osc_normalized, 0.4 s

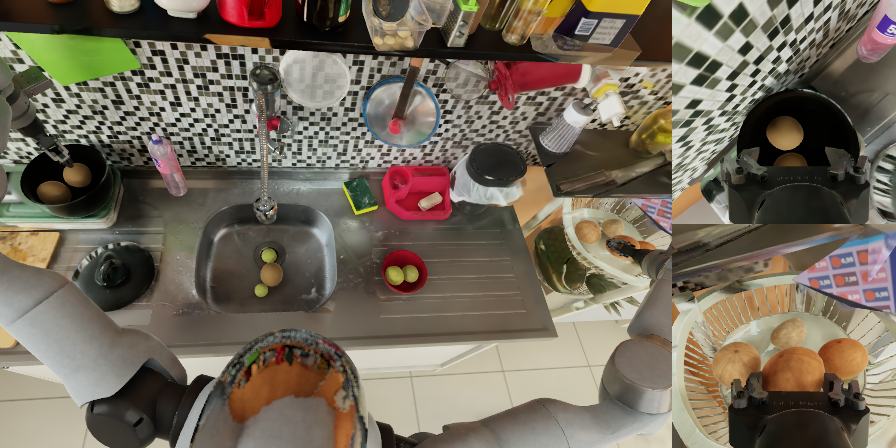R 662 -775 240, 67 -17 -72, -23 -97 1, 68. L 461 720 303, 17 12 -98, -42 -89 -18, 84. Camera -2 -3 1113, 50 2 -87, 23 -97 11

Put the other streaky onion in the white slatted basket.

[-0.003, -0.001, -0.167, -0.003, 0.000, 0.001, 0.45, 0.000, 0.000, 0.000, 0.000, 0.000, 0.000, -0.66]
